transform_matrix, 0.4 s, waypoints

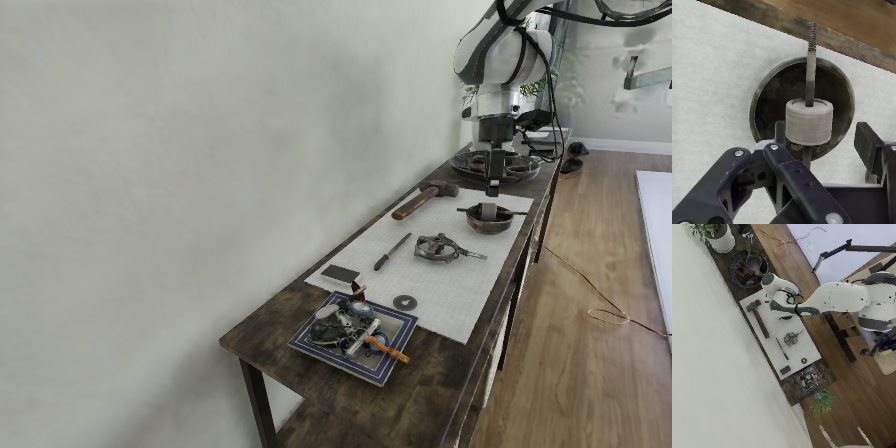R 495 -383 91, -11 30 -95, -23 92 32, 54. Camera 384 427 408, 50 -74 -45, -84 -53 -7
matrix: -0.966 -0.233 -0.109 0.495 -0.256 0.919 0.301 -0.383 0.030 0.319 -0.947 0.091; gripper: 0.054

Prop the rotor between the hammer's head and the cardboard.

matrix: -0.967 -0.239 -0.088 0.501 -0.255 0.921 0.296 -0.387 0.010 0.309 -0.951 0.090
